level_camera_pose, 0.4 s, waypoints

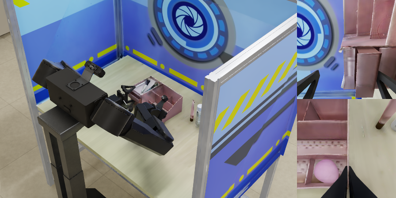R 85 1466 1655, 53 70 48, 67 1 -74, 2. L -85 1408 1777, 79 1 61, -3 100 2, 97. Camera 1513, 0 63 78, 100 0 0
R521867664553570548567501426002 L479852694579501561497600502097

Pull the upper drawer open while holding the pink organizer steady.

R521867664553570548567500426000 L467851683580500560499600501097
